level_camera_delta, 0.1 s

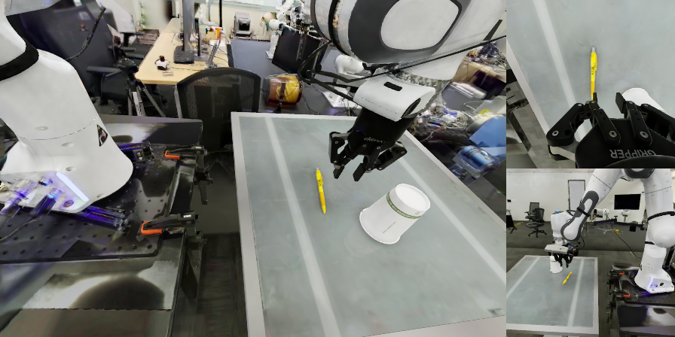R 236 298 290, 0 100 -1, 99 0 -11, 41. Camera 390, 8 72 69, 99 -11 0

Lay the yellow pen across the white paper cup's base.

R481498505502497501501
